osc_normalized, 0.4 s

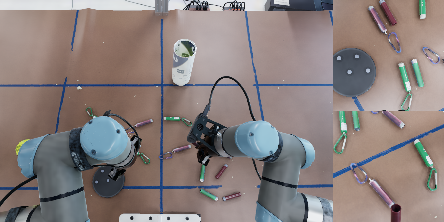R 331 -140 66, 14 26 -96, 89 -45 1, 12. L 279 90 109, 0 0 -100, 86 -51 0, 22. Camera 186 -20 795, 35 -1 -94, -2 -100 1

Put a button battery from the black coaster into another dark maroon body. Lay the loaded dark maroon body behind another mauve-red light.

[0.013, -0.142, -0.018, -0.302, 0.143, 0.027, 1.00, -0.072, 0.098, -0.071, 0.000, 0.000, 0.000, 0.49]
